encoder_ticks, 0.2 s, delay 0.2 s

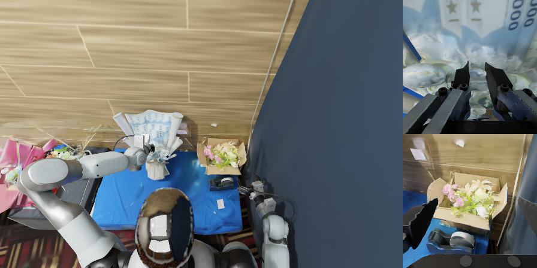R joints -95 63 72 135 39 -33 -25, 422 -328 303, 94 26 -24, 27 -96 1, 92. L joints 102 55 -59 -109 -149 -1 -33, 622 202 281, 71 -1 -70, -3 -100 -1, 19. Camera -80 -64 1286, 62 -3 -79, 0 -100 3
969,2766,2865,3587,2490,1668,1767,92,3213,2675,1377,804,357,2038,1668,19

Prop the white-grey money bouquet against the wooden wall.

969,2766,2865,3587,2490,1668,1767,92,3244,2663,1355,821,377,2044,1661,7
